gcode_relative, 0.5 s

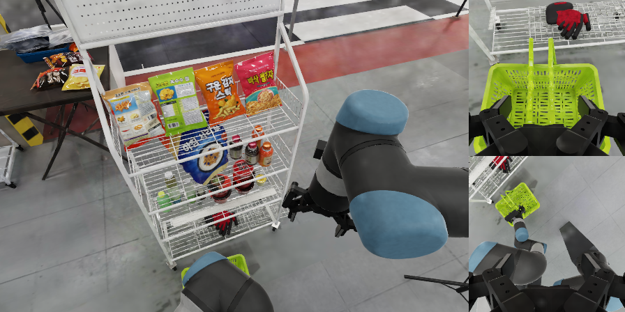R 324 -240 1137, -2 3 -100, -66 -75 -1, 85. L 497 -55 371, 59 -5 -81, -9 -100 0, 85. Camera 149 -1 1634, 62 -22 -76, -34 -94 0

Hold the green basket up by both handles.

T2 G91 G1 X25.9 Y4.4 Z-42.7
